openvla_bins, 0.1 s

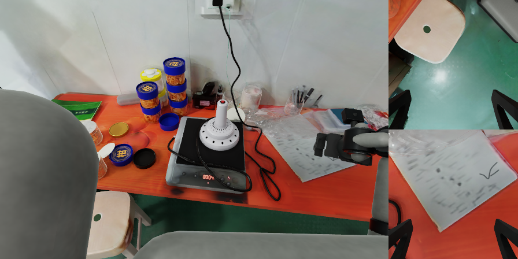R 430 65 600, 19 17 97, 96 19 -22, 89. L -383 179 510, 2 70 72, 62 56 -56, 89. Base. Camera 644, -2 -70 -72

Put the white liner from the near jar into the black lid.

128 128 128 128 128 128 253 128 128 128 128 128 128 253 132 128 128
